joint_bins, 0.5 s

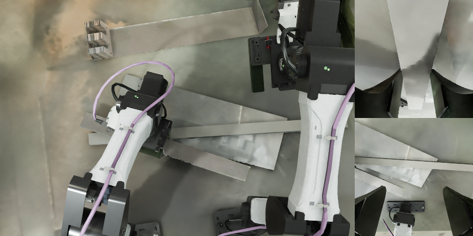R joints -12 86 110 -88 -5 -9, 272 -222 299, 45 -1 -89, -3 -100 0, 87. L joints -24 93 61 -61 0 -86, 221 33 57, -5 1 -100, 89 -46 -5, 42. Camera 18 25 1027, 27 -4 -96, -15 -99 0

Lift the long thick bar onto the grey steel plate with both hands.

128 128 128 128 128 128 255 171 89 94 121 127 159 0
